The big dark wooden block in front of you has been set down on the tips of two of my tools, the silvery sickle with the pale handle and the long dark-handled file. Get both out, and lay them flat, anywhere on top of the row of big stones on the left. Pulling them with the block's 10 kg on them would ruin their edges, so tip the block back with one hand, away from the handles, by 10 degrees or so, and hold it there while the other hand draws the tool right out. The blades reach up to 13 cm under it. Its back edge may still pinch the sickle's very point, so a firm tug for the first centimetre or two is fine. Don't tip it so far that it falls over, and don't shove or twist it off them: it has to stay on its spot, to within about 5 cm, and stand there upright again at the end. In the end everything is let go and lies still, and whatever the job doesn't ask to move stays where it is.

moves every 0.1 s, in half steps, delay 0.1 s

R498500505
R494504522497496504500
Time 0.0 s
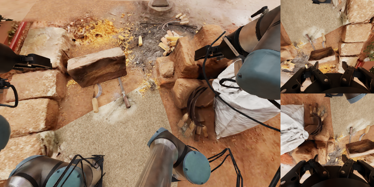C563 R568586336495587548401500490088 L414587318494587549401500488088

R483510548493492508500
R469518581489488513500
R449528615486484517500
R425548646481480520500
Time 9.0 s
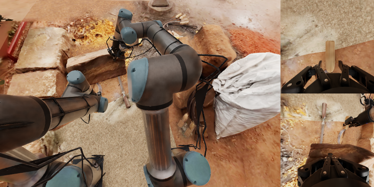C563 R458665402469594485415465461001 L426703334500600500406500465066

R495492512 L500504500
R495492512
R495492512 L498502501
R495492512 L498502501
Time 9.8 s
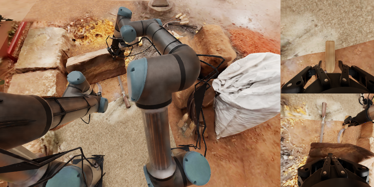C563 R457664404469594485415465461001 L426704334500600500406500465066

R495494512 L498504501
R497494511
R497494511
R498496508
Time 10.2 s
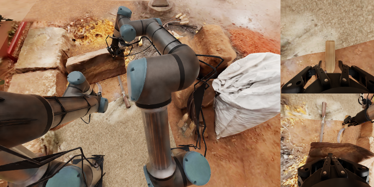C563 R457664405469594485415465461001 L425704334500600500406500465066

R499496507
R498498505
R498498505
R498498505
R498498505
R498498505
R500498504
R500498504
R500498504
R500498504
R500498504
R500498504 L500500500500500500460
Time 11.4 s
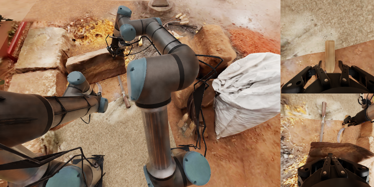C563 R457664405469594485415465461001 L425705334500600500406500466066

R500498504 L500500500500500500460
R500498504 L500500500500500500460
R500498504
R500498504 L500500500500500500460
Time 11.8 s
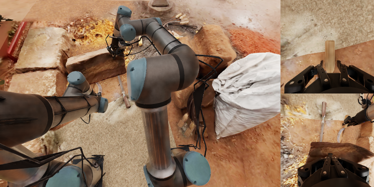C563 R457664405469594485415465461001 L425705334500600499406500466041

R500498504 L500500500500500500460
R500498504 L500500500500500500463
R500498504 L500500500500500500463
R500498504 L500500500500500500463
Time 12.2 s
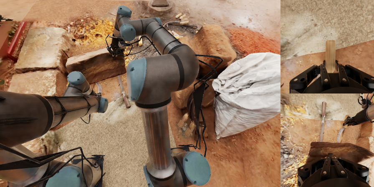C563 R457664405469594485415465461001 L425705334500600499406500466038

R500498504
R500498504
R500498504
R500498504
R500498504 L505498488
R500498504 L508496477
R500498504 L513496465
R500498504 L517496456
R497498504 L520498450
L500500500500500500490
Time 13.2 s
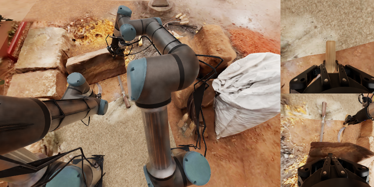C563 R457663405469594485415466461001 L426704332499600501406499465038

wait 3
R497498504
R497498506
R496498509
R496496509
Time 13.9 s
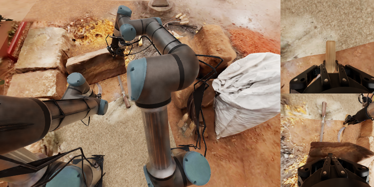C563 R457663405469594485415465461001 L426704332499600500406499465038

R496496509
R496496509
R496496509
R496496509
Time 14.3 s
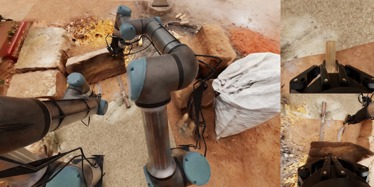C563 R456663406469594485415465461001 L426704332499600500406499465038

R497496511
R495496512
R495496512
R497496511
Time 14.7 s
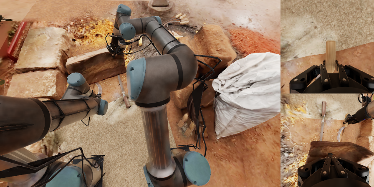C563 R456663407469594485415465461001 L426704332499600500406499465038

R498498508
R497498506
R498498505
R498498505
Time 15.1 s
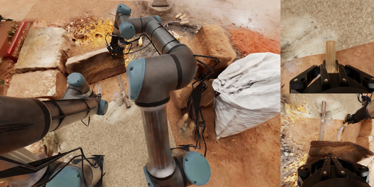C563 R456662407469594485415465461001 L426704332499600500406499465038

R500498504
R500498504
R499500503
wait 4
R499500503
R499500503
R499500503 L501500497
R499500503 L502500495
R499500503 L503498494
R499500503 L504500491
R499500503 L506500490
R499500503 L507502487
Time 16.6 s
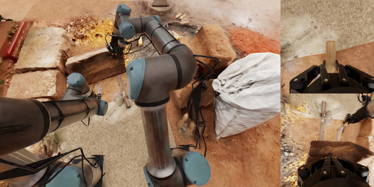C563 R456662408469594485415465461001 L426703332499600501406499465038

R499500503 L507502487
R499500503 L507502484
L506504483
L506504483
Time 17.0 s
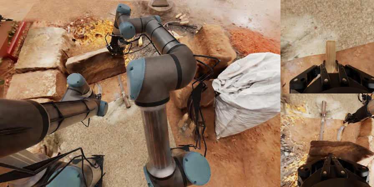C563 R456662408469594485415465461001 L426703330499600501406499465038

L505502488
L506500490
L506500490
L506500490
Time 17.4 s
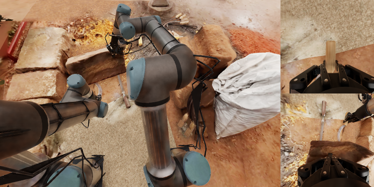C563 R456662408469594485415465461001 L427703329499600501406499465038

L504500491
L505500493
L504502495
L503502496
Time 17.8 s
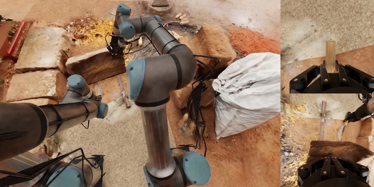C563 R456662408469594485415465461001 L427703329499600501406499465038

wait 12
L504498491
L509496479
L512494468
L516492462
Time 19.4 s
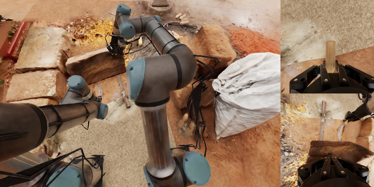C563 R456662408469594485415465461001 L428703326499600500406499465038

L516492459
L518492458
L518492458
L517492461
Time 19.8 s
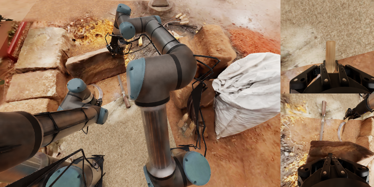C563 R456662408469594485415465461001 L430703321499600500406499465038

L516492459
L518492458
L518492458
L518494458
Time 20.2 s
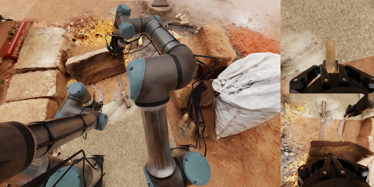C563 R456662408469594485415465461001 L432702316499600500406499465038

L517494456
L517494456
L517492456
L518492458
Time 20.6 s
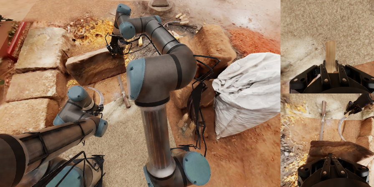C563 R456662408469594485415465461001 L434702310499600500406499465038

L510488460502502499490
L502484462504504500490
L495480462504506500490
L490478462505506502490
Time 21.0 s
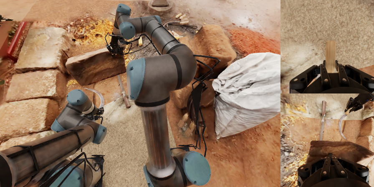C563 R456662408469594485415465461001 L435700305499600501406500466038

L488476461505506502490
L488476461507508501490
L487476464507508501490
L482474471507508501490
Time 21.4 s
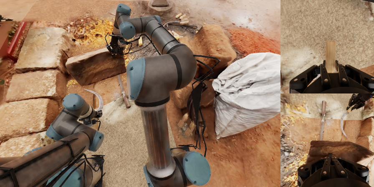C563 R456662408469594485415465461001 L433697300499600503405500469038

L476474477507510501490
L470472482508510502490
L465470487508510502490
L462470489508510502490
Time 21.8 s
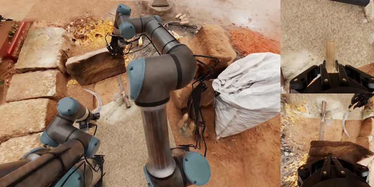C563 R456662408469594485415465461001 L430694297499600506404500473038

L462470489508510502490
L462470489510512501490
L463470491508510502490
L463470491510510501490
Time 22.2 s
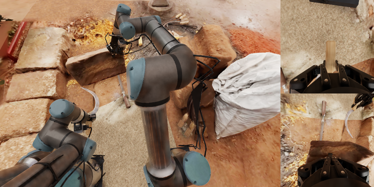C563 R456662408469594485415465461001 L426691296498600509403501477038

L463470491508510502490
L462470489510510501490
L462470489508512502490
L462468489510512501490
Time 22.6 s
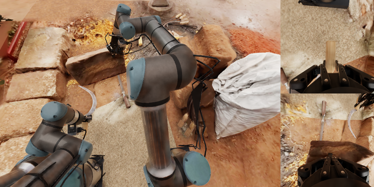C563 R456662408469594485415465461001 L422687294498599512402501481038

L462468489508512502490
L460468490510512501490
L462470489508510502490
L463470491508510502490
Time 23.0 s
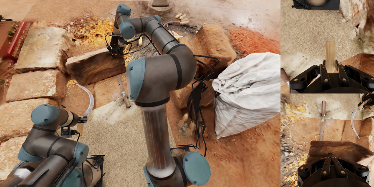C563 R456662408469594485415465461001 L417684293498599516401500487038

L465470490508510502490
L463468491510510501490
L463468491510510501490
L463468491510512501490
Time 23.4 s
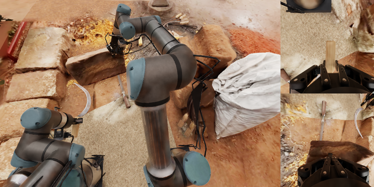C563 R456662408469594485415465461001 L413681291498598519400500491038

L463466491510512501490
L463466491510512501490
L464468492510510501490
L472474495508508502490
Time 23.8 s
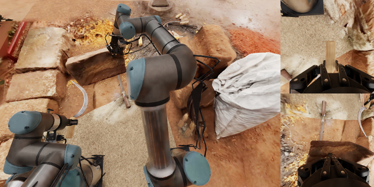C563 R456662408469594485415465461001 L408677290499597522400500496038

L481482499505504502490
L489488501
L495492503
L497494504
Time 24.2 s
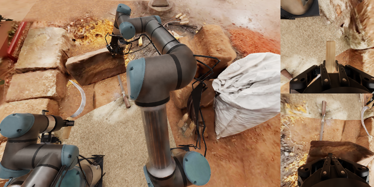C563 R456662408469594485415465461001 L406676289498597524400499497038

L499494503
L499496503
hold
hold
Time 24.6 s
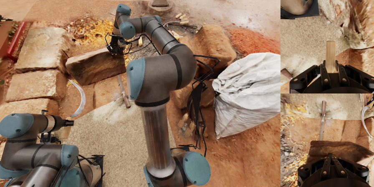C563 R456662408469594485415465461001 L406675289498597525400499497038

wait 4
L494494506
L477478520498500501490
L446458543
L405440568494500501490
L355430589492502502490
L300430601492502502490
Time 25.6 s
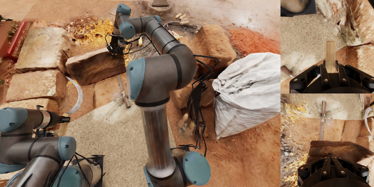C563 R456662408469594485415465461001 L398669295498597524400498497038

L244442599491502500490
L284462573493500499490
L250480555493500499490
L222502530
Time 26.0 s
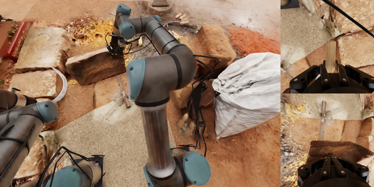C563 R456662408469594485415465461001 L372662307497598521400498498038

L275508514
L254522492
L255534470
L264542456499500498490
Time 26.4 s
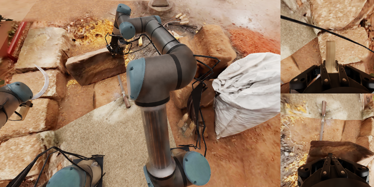C563 R456662408469594485415465461001 L342663309497598519400498498038

L306540454
L366532464
L420522475
L460512485
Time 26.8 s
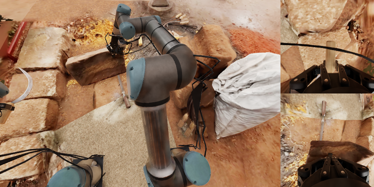C563 R456662408469594485415465461001 L320667304498598519400498498038

L482508492
L493504495
L498504496
hold
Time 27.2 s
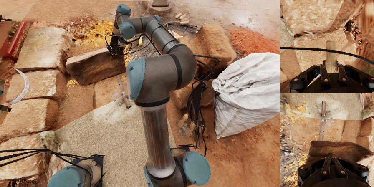C563 R456662408469594485415465461001 L318668303498598519400498498038

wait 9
L500508500
L500514500
L500520500497500499490
L500522500
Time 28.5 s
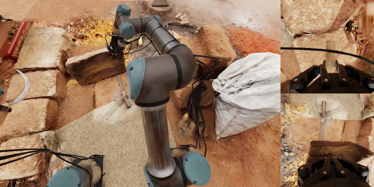C563 R456662408469594485415465461001 L318669303498598519400499498038

L500522500
L500522500496500500490
L501520502
L501518502
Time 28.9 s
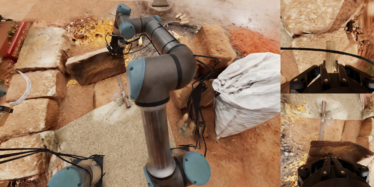C563 R456662408469594485415465461001 L318672303499598517400499498038

L499516503
L499516503
L498514501497500499490
L500512500
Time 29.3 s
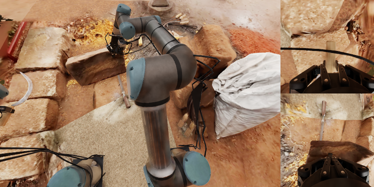C563 R456662408469594485415465461001 L318674303499599517400499498038

L500512500
L501510502
L499508503
L499508503
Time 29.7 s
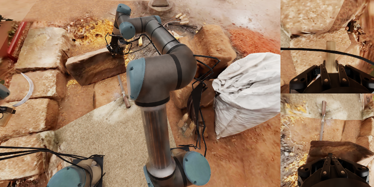C563 R456662408469594485415465461001 L318675303499599516400500498038

L499508503498500501490
L499508503
L501508502
L500508500
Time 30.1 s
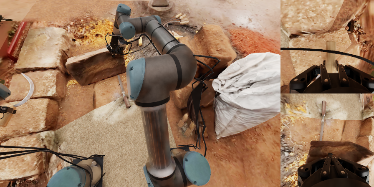C563 R456662408469594485415465461001 L318676303499599515400499498038

L500508500
L500508500498500501490
L500508500
L501506502
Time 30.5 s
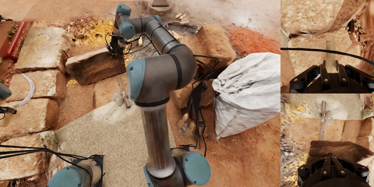C563 R456662408469594485415465461001 L318677303499599515400499498038

L501504502
hold
hold
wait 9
L500500500500500500529
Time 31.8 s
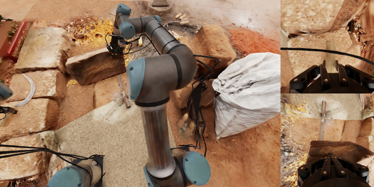C563 R456662408469594485415465461001 L318677303499599514400499498038

L500500500500500500529
L500500500500500500529
L500500500500500500529
L500500500500500500527
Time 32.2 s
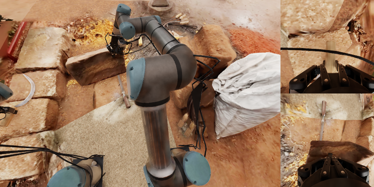C563 R456662408469594485415465461001 L318677303499599514400499498055

L500500500500500500511
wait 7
L499488498
L500476496
L499464494
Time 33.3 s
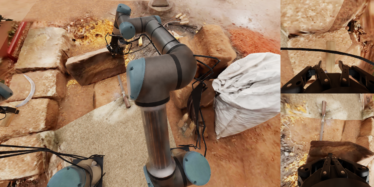C563 R456662408469594485415465461001 L318677303499599514400499498066

L499454494
L498450492
L498448492
L498448492
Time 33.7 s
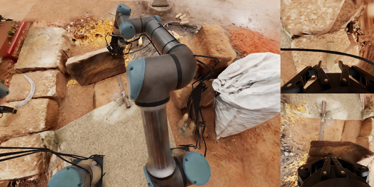C563 R456662408469594485415465461001 L318672302499599514400499498066

L498446492
L499456494
L499456494
L499456494
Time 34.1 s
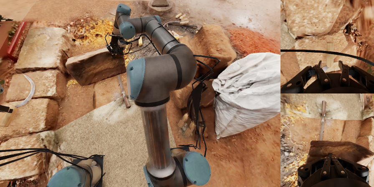C563 R456662408469594485415465461001 L318667301499599514400499498066

L499452494
L499450494
L499448494
L498448492
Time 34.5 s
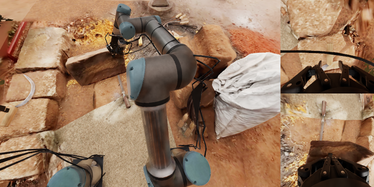C563 R456662408469594485415465461001 L318662301499599514400499498066

L498446492
L498446492
L499456494
L498468496
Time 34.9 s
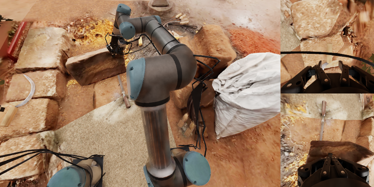C563 R456662408469594485415465461001 L318656300499599514400499498066

L499480498
L499488498
L497492499
L497494499
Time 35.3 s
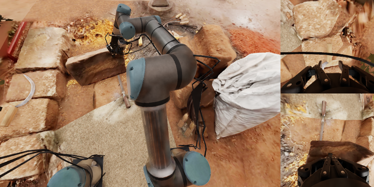C563 R456662408469594485415465461001 L318654300499599514400499498066

L497494499
L497496499
L500496500
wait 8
L503502505
L513506520499498498500
L530512543
L553522571498494496500
